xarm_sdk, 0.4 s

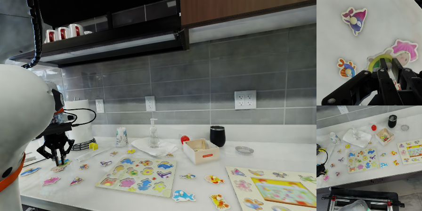R 260 331 73, 1 -6 -100, -82 57 -4, 12. Camera -8 -313 352, 88 46 -11, 46 -89 -7
arm.set_servo_cartesian([260.3, 331.4, 72.6, -177.7, -2.6, -124.7])
arm.set_gripper_position(117)

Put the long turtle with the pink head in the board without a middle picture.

arm.set_servo_cartesian([288.4, 256.8, 79.0, -176.2, -4.9, -147.2])
arm.set_gripper_position(0)
